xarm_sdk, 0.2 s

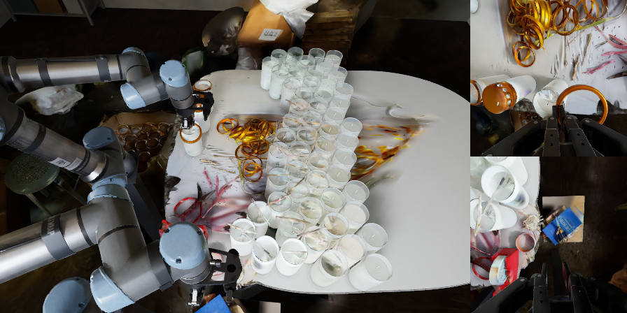R 362 -283 262, 0 0 -100, -20 -98 0, 28. L 348 294 231, 4 26 -97, -20 -95 -26, 8. Camera 428 -445 1040, 7 57 -82, 99 -12 0
right.set_servo_cartesian([361.5, -283.1, 261.9, -179.7, -0.2, -11.8])
right.set_gripper_position(273)
left.set_servo_cartesian([348.0, 293.8, 230.7, -165.0, 0.5, -11.7])
left.set_gripper_position(78)

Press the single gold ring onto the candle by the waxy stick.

right.set_servo_cartesian([361.5, -283.1, 261.9, -179.8, -0.2, -11.9])
right.set_gripper_position(275)
left.set_servo_cartesian([337.7, 355.0, 221.5, -165.3, -0.3, -12.0])
left.set_gripper_position(0)
